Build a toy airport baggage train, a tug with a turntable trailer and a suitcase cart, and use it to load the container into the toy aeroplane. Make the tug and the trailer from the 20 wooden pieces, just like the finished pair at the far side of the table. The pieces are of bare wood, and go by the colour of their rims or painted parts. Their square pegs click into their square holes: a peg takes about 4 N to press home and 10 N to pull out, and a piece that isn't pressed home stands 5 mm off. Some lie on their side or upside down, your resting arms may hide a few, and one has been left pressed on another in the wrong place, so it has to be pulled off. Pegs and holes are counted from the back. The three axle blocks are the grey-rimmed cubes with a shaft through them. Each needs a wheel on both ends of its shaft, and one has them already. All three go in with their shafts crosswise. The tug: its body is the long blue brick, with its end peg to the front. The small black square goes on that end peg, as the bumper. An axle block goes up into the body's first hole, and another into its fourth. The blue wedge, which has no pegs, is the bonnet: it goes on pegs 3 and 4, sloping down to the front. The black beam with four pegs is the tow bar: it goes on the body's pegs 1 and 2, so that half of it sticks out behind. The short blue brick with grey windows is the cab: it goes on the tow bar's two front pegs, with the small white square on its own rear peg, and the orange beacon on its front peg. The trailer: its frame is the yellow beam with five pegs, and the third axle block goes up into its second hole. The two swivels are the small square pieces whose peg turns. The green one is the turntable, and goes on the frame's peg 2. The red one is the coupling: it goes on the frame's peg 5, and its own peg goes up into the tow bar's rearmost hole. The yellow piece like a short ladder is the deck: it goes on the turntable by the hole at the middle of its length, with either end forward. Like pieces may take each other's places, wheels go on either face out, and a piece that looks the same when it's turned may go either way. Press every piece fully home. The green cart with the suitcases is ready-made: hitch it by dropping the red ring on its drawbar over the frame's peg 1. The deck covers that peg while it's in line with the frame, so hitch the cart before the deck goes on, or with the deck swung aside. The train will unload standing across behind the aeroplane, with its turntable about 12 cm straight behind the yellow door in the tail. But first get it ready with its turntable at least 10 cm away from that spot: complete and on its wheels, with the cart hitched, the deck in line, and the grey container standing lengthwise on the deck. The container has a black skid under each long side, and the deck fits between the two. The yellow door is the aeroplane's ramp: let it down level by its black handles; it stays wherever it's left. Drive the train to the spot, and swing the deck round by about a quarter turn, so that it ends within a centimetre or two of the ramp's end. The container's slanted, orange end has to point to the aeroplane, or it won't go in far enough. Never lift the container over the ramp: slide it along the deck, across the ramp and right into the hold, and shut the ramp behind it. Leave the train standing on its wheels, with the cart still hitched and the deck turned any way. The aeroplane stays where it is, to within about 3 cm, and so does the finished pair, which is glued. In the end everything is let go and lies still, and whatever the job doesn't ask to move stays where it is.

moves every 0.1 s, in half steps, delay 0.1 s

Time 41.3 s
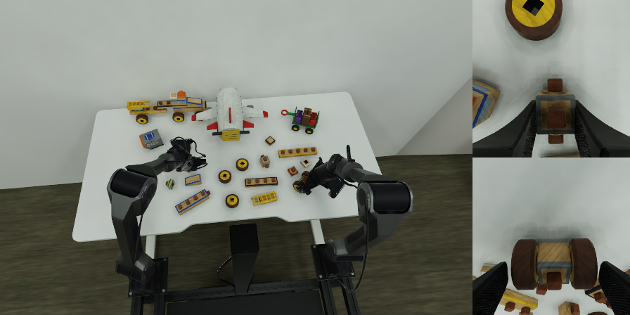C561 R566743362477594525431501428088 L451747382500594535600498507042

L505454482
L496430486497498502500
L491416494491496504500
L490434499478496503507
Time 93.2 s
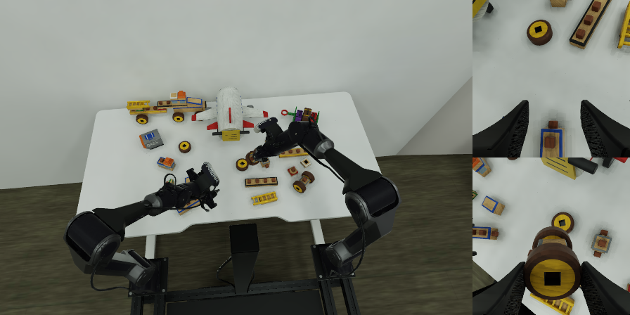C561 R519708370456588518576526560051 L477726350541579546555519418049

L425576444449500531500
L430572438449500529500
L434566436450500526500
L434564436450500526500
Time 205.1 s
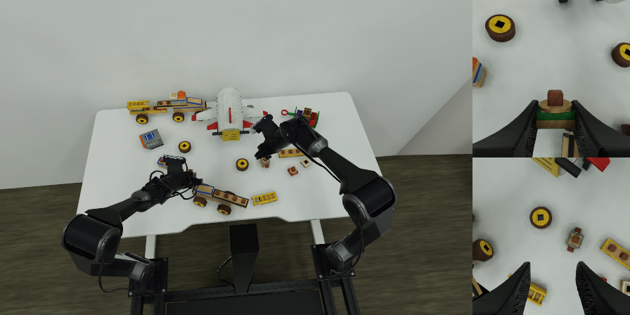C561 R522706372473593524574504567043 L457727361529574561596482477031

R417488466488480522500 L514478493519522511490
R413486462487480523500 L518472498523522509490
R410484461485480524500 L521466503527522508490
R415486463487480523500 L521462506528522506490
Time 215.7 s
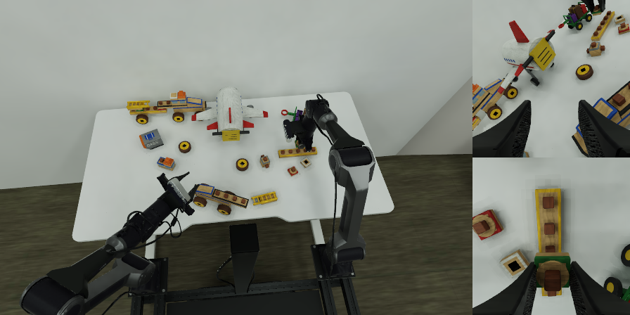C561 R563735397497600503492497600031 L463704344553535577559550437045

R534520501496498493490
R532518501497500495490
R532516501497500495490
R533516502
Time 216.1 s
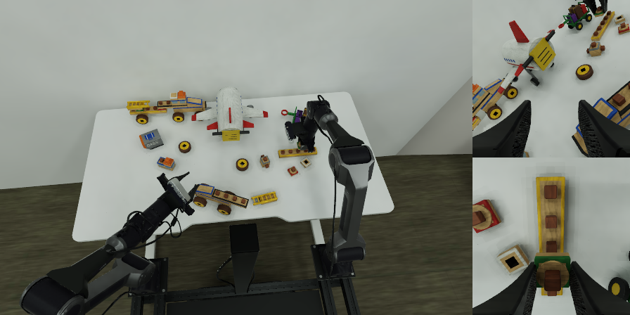C561 R565738397498600500490499600031 L463704344553535577559550437045

R532514501497498495490
R527510501
R523508499
R521504498
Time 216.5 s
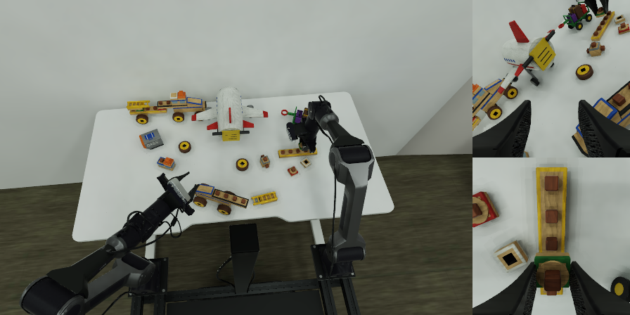C561 R567740397498600500489500599031 L463704344553535577559550437045

R521504498
R521504498
R521504498
R516504499
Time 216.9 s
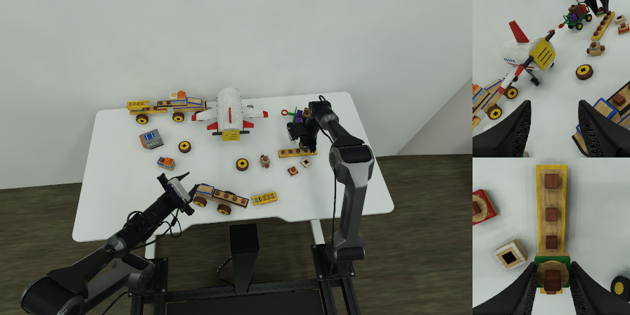C561 R568740397499600500489500599031 L463704344553535577559550437045

R509502499
hold
hold
hold
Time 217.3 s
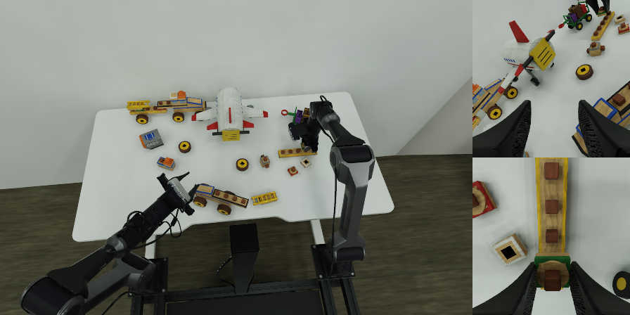C561 R569740397500600499489501599031 L463704344553535577559550437045

R504506499
R507510500
R511514498
R509518496
R510520493497502499490
R506518494
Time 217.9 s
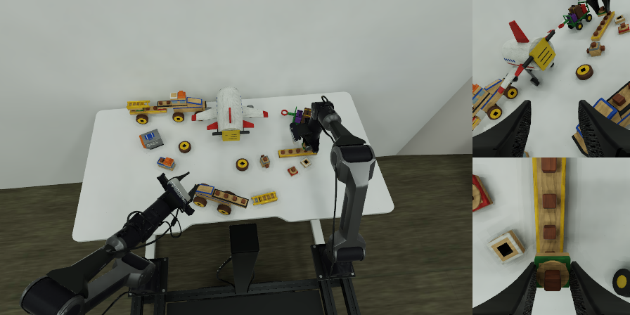C561 R571741398500600500489500599031 L463704344553535577559550437045

R503516493
R502512492
R500508493
R500506493
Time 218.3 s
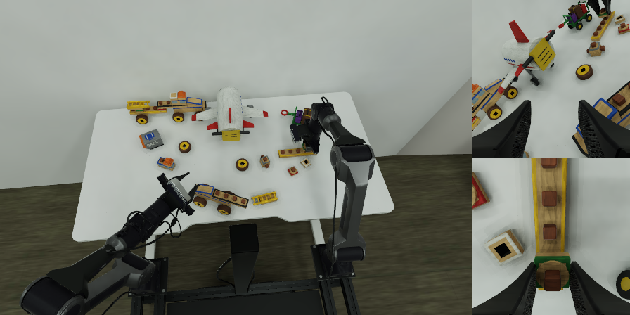C561 R571743398500600499490501599031 L463704344553535577559550437045

R500506493
R500506493
R501506494
R501502497
hold
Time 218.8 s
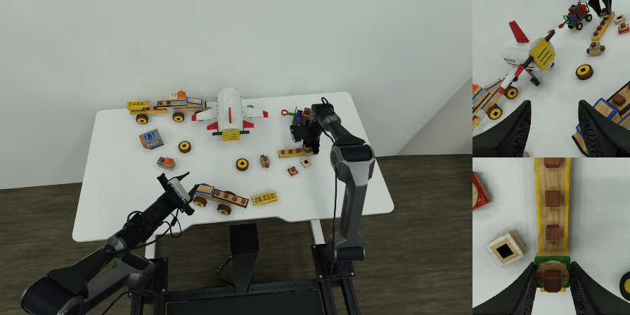C561 R572743397500600499490501599031 L463704344553535577559550437045

hold
R500504500
R500508500
R498512501
R496512501
R496508501
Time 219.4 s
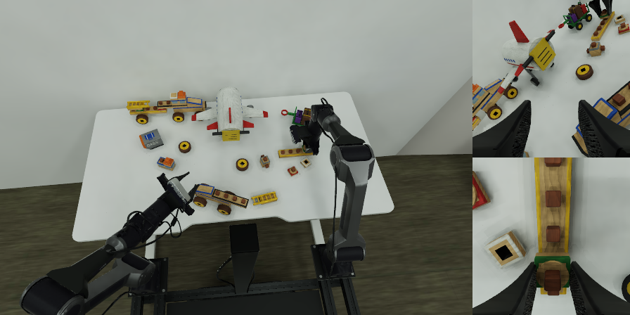C561 R572745397500600499490501599031 L463704344553535577559550437045

R497504499
hold
hold
R499510496
R502518492496500501490
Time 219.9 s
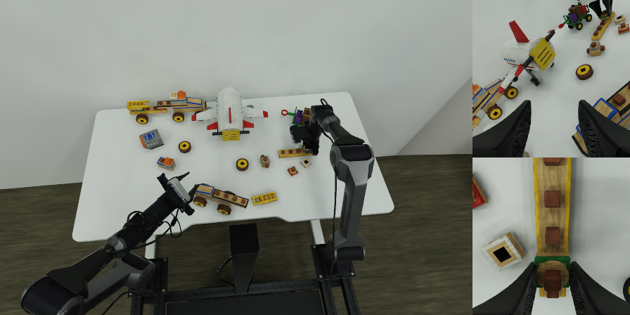C561 R572745397500600499490501599031 L463704344553535577559550437045

R503516493
R502518492
R502524492494500499490
R501530487493502500490
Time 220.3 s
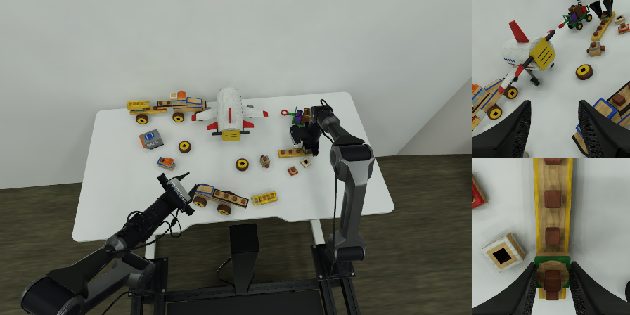C561 R572746397500600499490501599031 L463704344553535577559550437045

R502532484491502501490
R503534483490502499490
R502536482490500499490
R502536482490502499490
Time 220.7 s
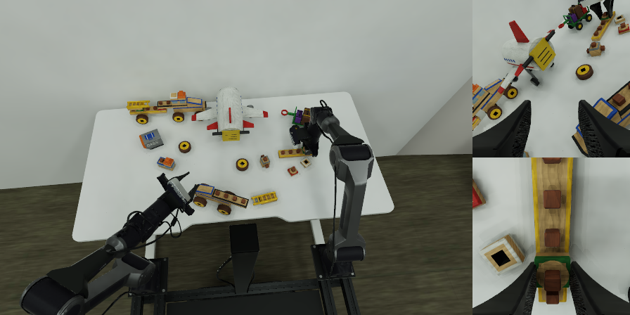C561 R572747397500600498490502599031 L463704344553535577559550437045

R502536482490502499490
R502536482490500499490
R502536482490500499490
R502536482490500499490
R502536482490500499490
R502536482490500499490
R502536482490500499490
R502536482490500499490
R503512493496500501490
R501488504503500501490
R502492503501500502514
R502494503501500502514
R502494503501500502511
R501494504
R501494504
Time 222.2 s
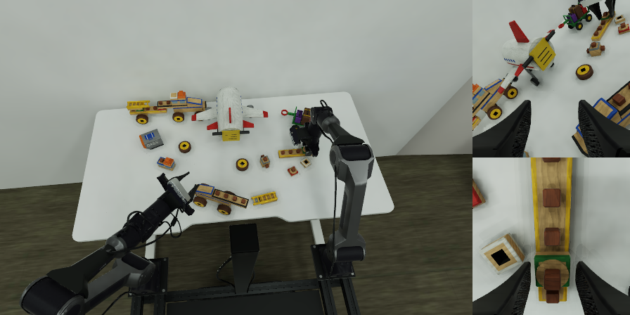C561 R572747397500600498491502600043 L463704344553535577559550437045

R501494504
R501470504
R499446503
R481432482503490501500
R462426460504480499500
R450444442503470498507
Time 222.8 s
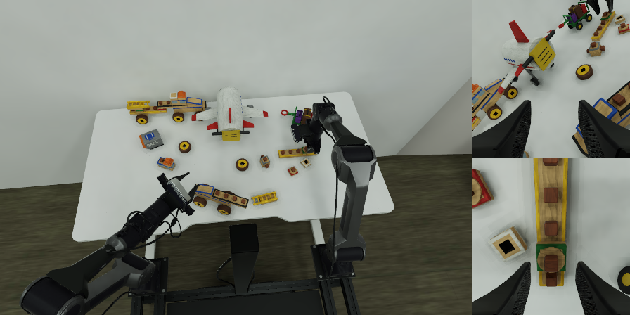C561 R572740396500600500489500599043 L463704344553535577559550437045

R440464427501464497507
R447480434499468498500
R455494439502470499500
R461502444502472499500
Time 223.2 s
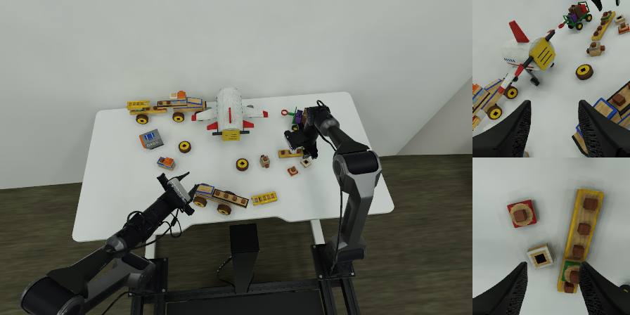C561 R563734386500600500472500596049 L463704344553535577559550437045

R466508448502474499500
R472506461502478499500
R480512473502484499500
R485518481500488500500
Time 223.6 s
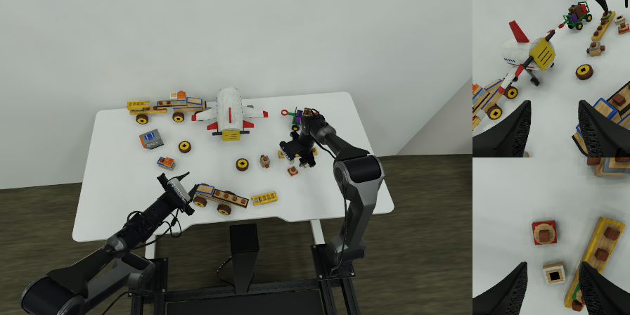C561 R559735378500600500461500592049 L463704344553535577559550437045

R487520484499492498500
R490518488499492498500
R490518488499494498500
R492520488499494498500
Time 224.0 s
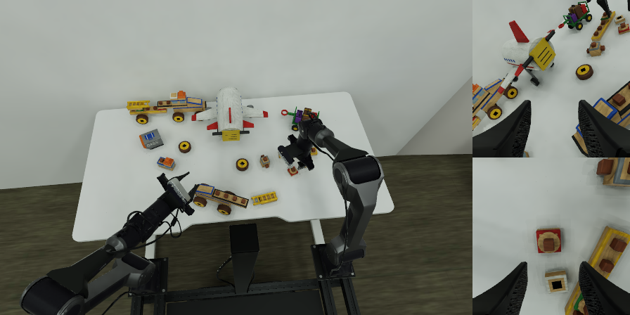C561 R558737376500600500458500591049 L463704344553535577559550437045

R491522487499494498500
R493522486498492497500
R495518489496494498500
R494512492497494499500
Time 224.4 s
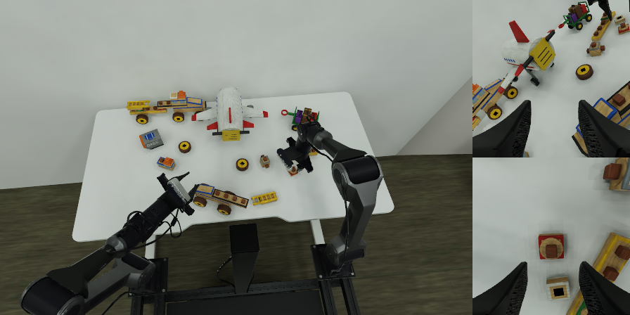C561 R557739375501600500456500590049 L463704344553535577559550437045

R496508493
R497508495
R496508493
R496508493
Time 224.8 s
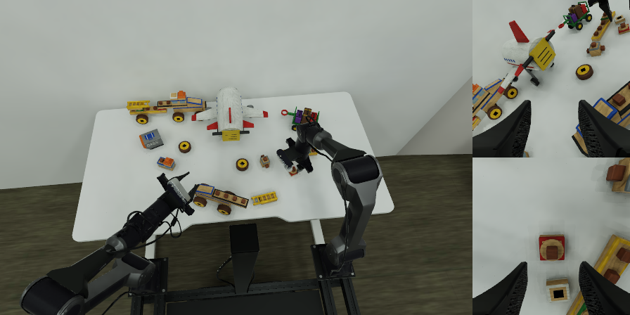C561 R557740375501600500455500589049 L463704344553535577559550437045

R498506494
R498504497
hold
hold
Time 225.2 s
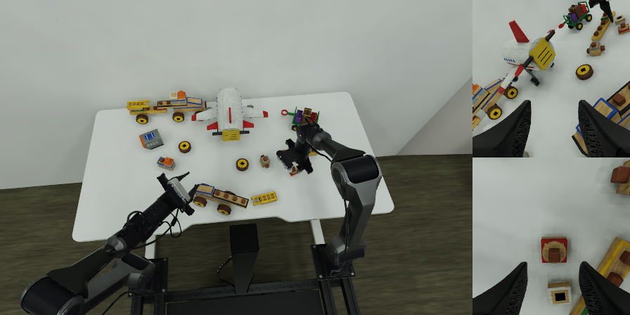C561 R557740374501600499454501589049 L463704344553535577559550437045

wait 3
R500516500
R498530501
R499536503
R499526503
R499520503
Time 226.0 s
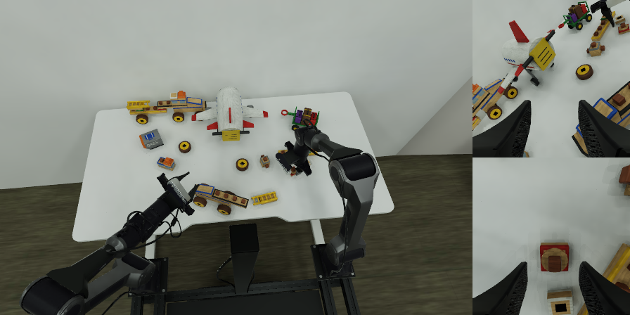C561 R557745374501600499454501589049 L463704344553535577559550437045

R499518503
R500518500
R500518500
R501518502
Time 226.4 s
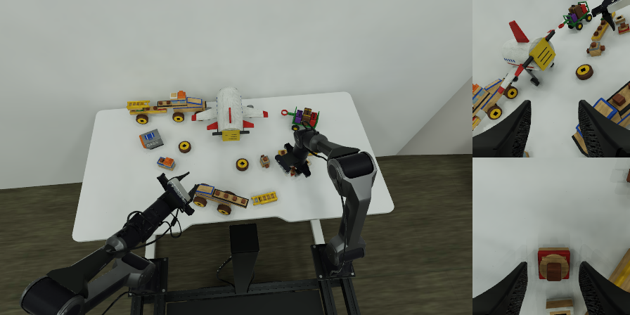C561 R557748374501600499454501589049 L463704344553535577559550437045

R499518503
R499514503
R500508500
hold
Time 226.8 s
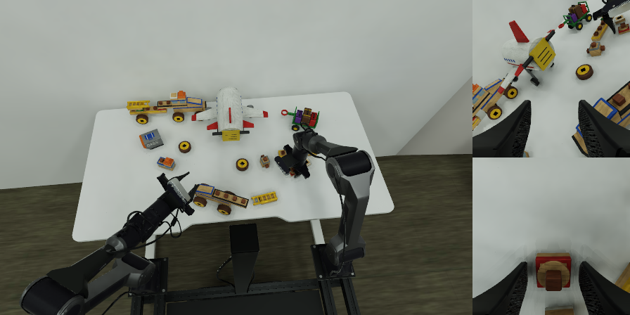C561 R556751375501600499454501589049 L463704344553535577559550437045

hold
hold
R500498500502500499460
R500498500502500499460
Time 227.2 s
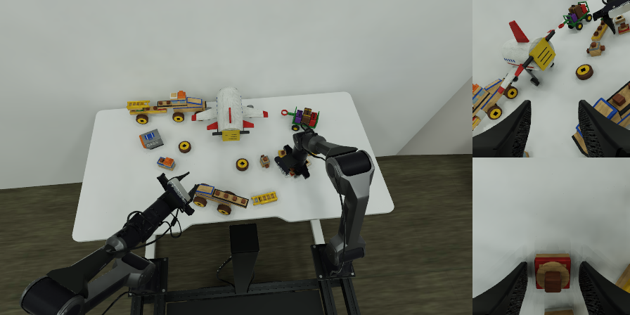C561 R556751375501600500454501589042 L463704344553535577559550437045

R500498500500500500465
R501498502500500500470
R501498502500500500470
R499498503502500499470
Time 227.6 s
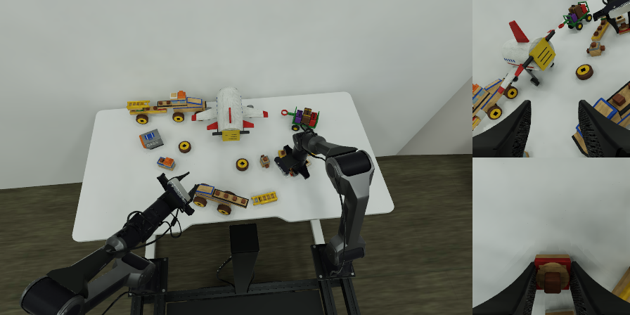C561 R556751374501600499454501589031 L463704344553535577559550437045

hold
hold
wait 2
R499470506500504500490
R498442511500506500490
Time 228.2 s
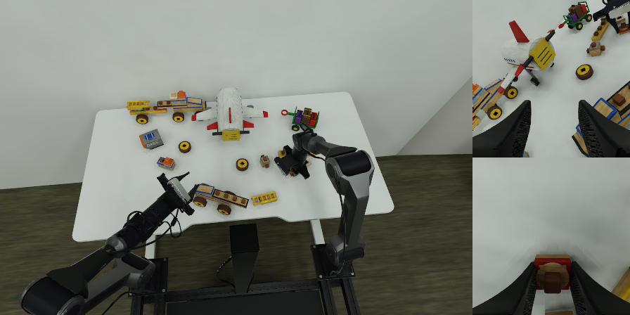C561 R556751374501600500454501589031 L463704344553535577559550437045

R492434534500518500490
R487438557502530499490
R488456554500530500490
R487474549497530499490
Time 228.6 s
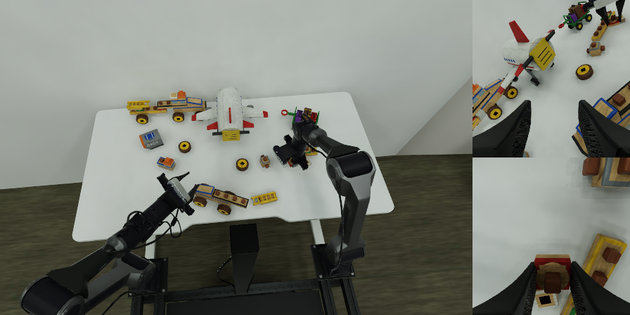C561 R554742382501600502463499593031 L463704344553535577559550437045

R489486541496528498490
R489488538496526498490
R491490530497522499490
R489498524496518501490
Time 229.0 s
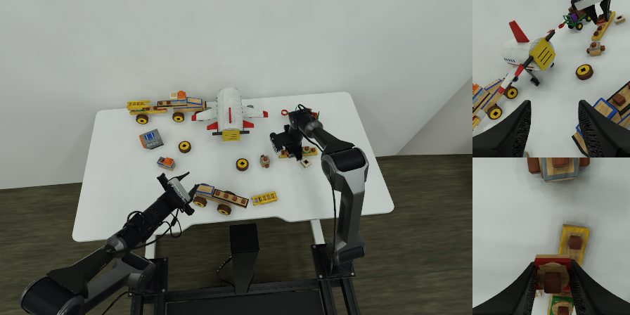C561 R552739389502600502478499597031 L463704344553535577559550437045

R491504518496514501490
R490506514496512501490
R489508512498512501490
R488506510498510501490
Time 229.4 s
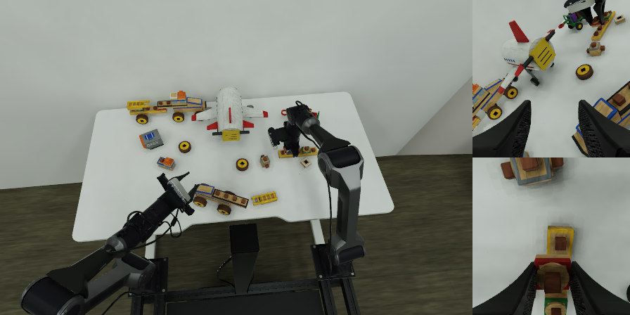C561 R551739393502600501485500599031 L463704344553535577559550437045

R489506512498510501490
R489504512497510502490
R493504507497506502490
R496502501
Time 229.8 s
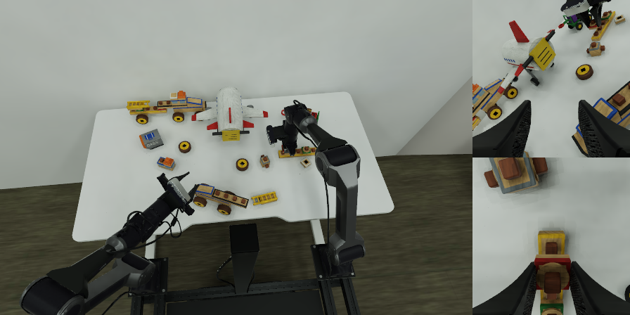C561 R549740395502600501490499600031 L463704344553535577559550437045

hold
hold
hold
hold
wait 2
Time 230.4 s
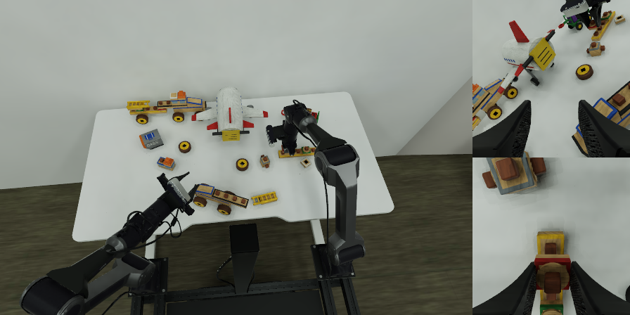C561 R549740395502600500491500600031 L463704344553535577559550437045

hold
hold
hold
hold
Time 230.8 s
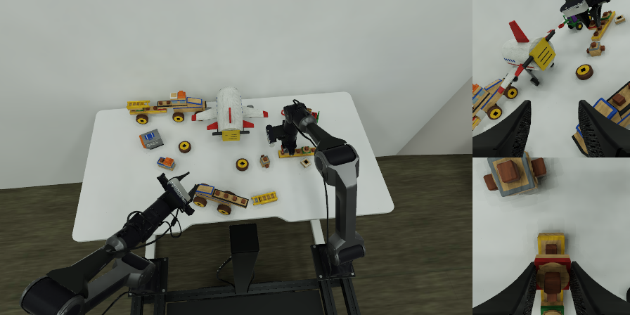C561 R549740395502600500491501600031 L463704344553535577559550437045

R497504499
R494510499
R493516500499498503490
R490518499
R493516500
R494514499
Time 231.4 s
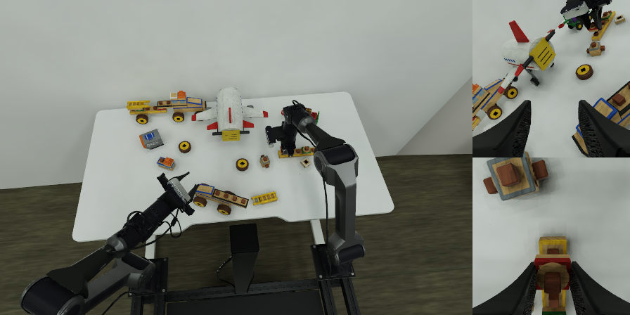C561 R548742395501600498492502600031 L463704344553535577559550437045

R497512499
R499510498
R499508498
R499508498
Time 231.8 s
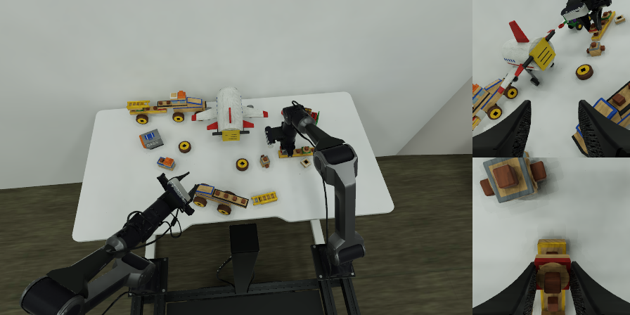C561 R548743395501600499492501600031 L463704344553535577559550437045

R498508497
R498508497
R499504498
hold
hold
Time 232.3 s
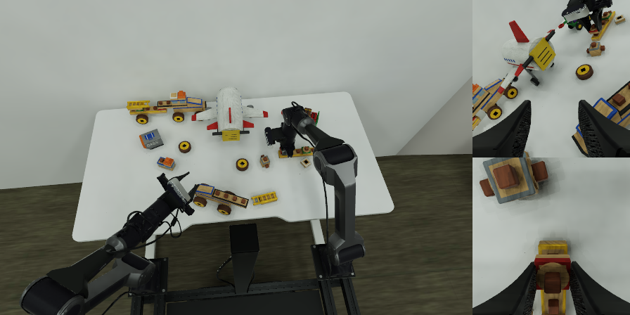C561 R548744395501600499491501600031 L463704344553535577559550437045

hold
R497500499
hold
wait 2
R500502500
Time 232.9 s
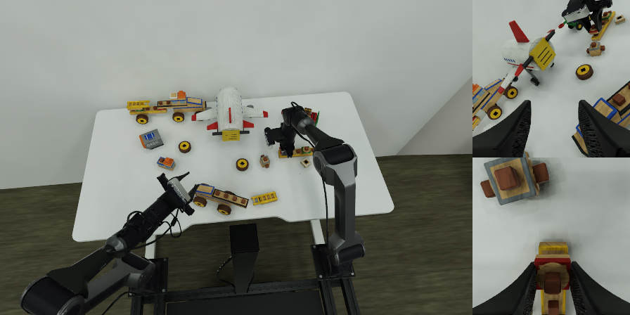C561 R547744394501600499490501600031 L463704344553535577559550437045

R501508502
R498510501
R500514500
R500510500
R500506500
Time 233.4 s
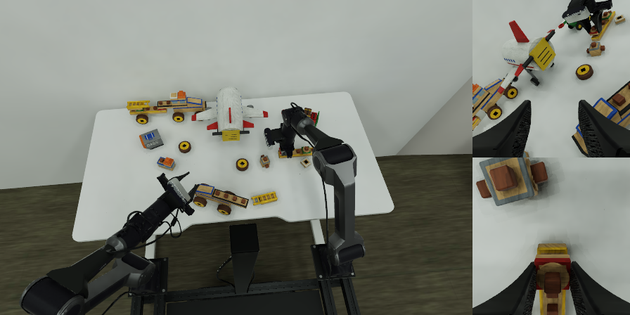C561 R547745395501600499490501600031 L463704344553535577559550437045

hold
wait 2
R502510496497502499490
R503520493496500498490
R503524491
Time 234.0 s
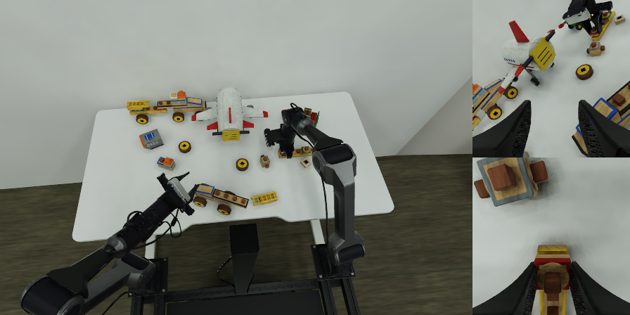C561 R547746395501600499490501600031 L463704344553535577559550437045

R502526489494500499490
R503530486492500498490
R504532485492500498490
R505536482491500497490
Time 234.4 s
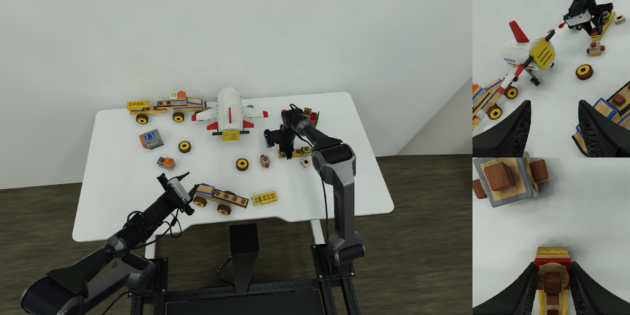C561 R547747394501600499490501600031 L463704344553535577559550437045

R505538482491500497490
R505538482491500497490
R505538482491500497490
R505538482491500497490
R505538482491500497490
R505538482491500497490
R505538482491500497490
R505538482491500497490
R505538482491500497490
R505538482491500497490
R502512492496500501490
R498488504501500502490
R499492503501500502514
R498496501501500502514
R499496503501500502511
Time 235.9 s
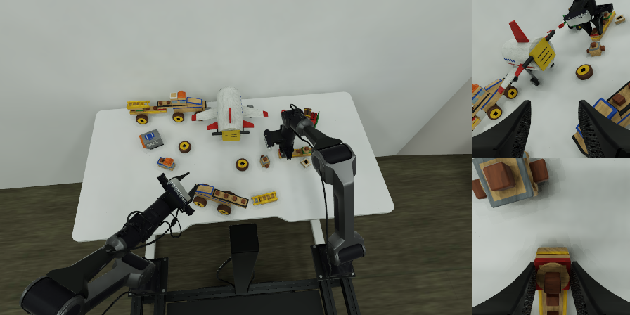C561 R547747394500600498490502600037 L463704344553535577559550437045

R501496502
R501494502
R501496502
R503468501
R506442501501502502500
R516438499503516501500
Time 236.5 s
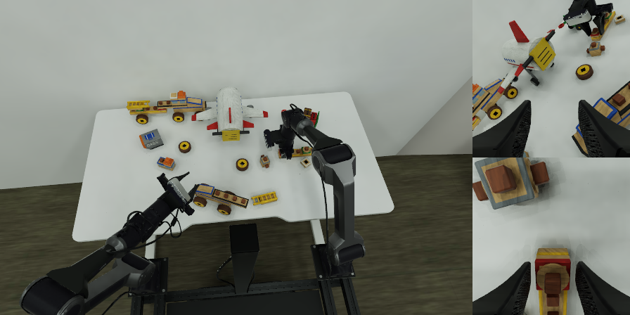C561 R547746394500600498490502600043 L463704344553535577559550437045

R528446496503530501500
R541462492503544501507
R547476488500550500507
R549486484497552499500
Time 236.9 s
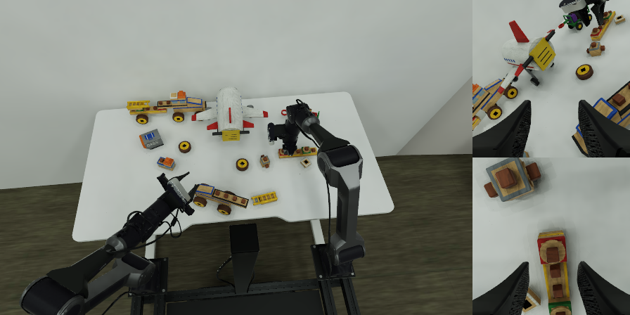C561 R550738394499600501505499600047 L463704344553535577559550437045

R548488485499552498500
R548490485500552500500
R546490486500552500500
R544492487500552500500
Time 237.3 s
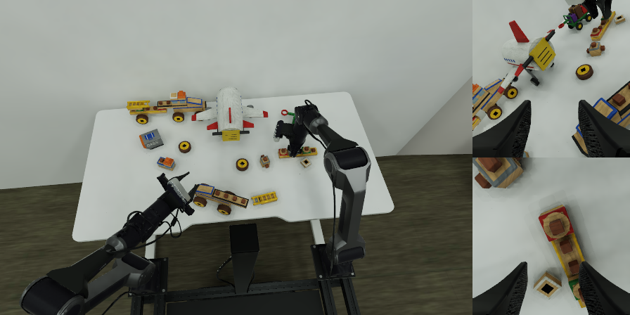C561 R556737390499600499532502595049 L463704344553535577559550437045

R544494487502552499500
R543498486502552499500
R545498485502552499500
R543500486502550499500
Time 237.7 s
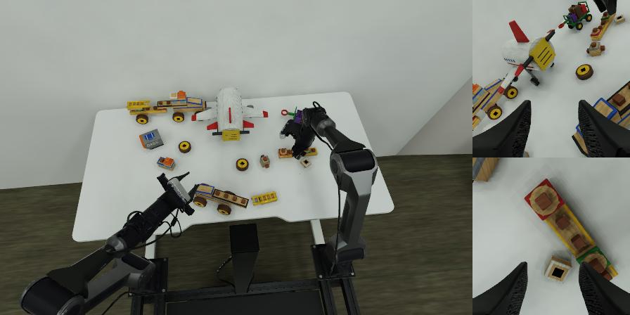C561 R561737387499600498557502582049 L463704344553535577559550437045

R538502489502544499500
R532502491502536499500
R527504494502528499500
R523506495502522499500
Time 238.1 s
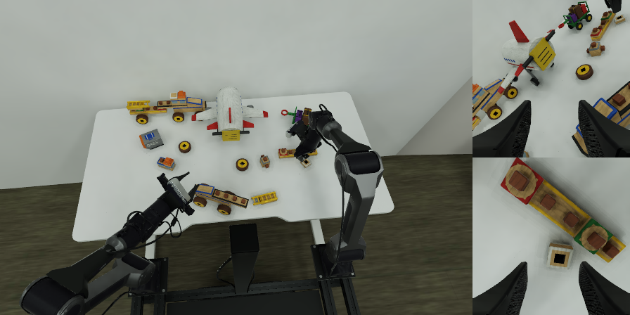C561 R566738385499600498574502567049 L463704344553535577559550437045

R519508497502518499500
R519508497501518497500
R519508497501518497500
R516506499502512499500
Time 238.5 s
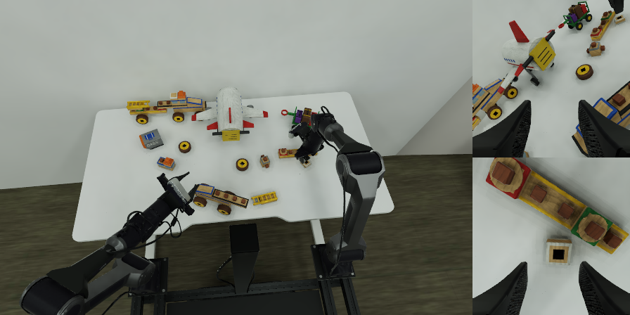C561 R567739384499600498580503560049 L463704344553535577559550437045

R514502500502508499500
R511500502
R509498503
R509498503
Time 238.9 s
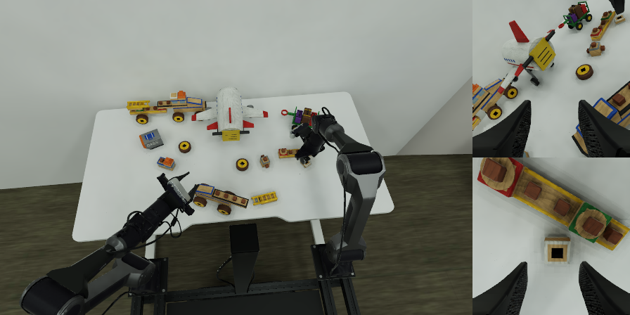C561 R568740383499600498582503557049 L463704344553535577559550437045

R509498503
R508498502
R506498501
R503498501
hold
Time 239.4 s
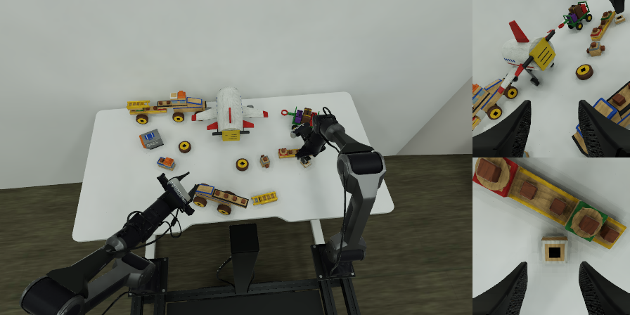C561 R569740384499600498583502556049 L463704344553535577559550437045

hold
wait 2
R498516501
R497530502
R494538502
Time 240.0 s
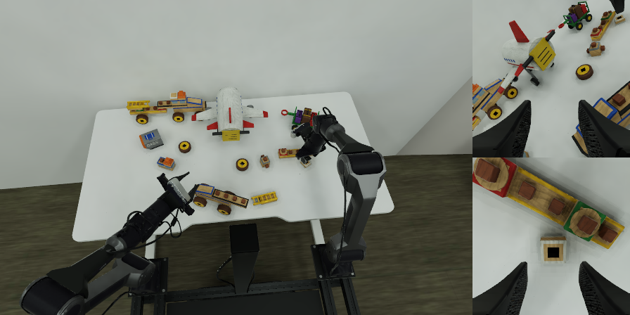C561 R569740384499600499583501556049 L463704344553535577559550437045

R496534501
R494532499
R496528498
R496528498
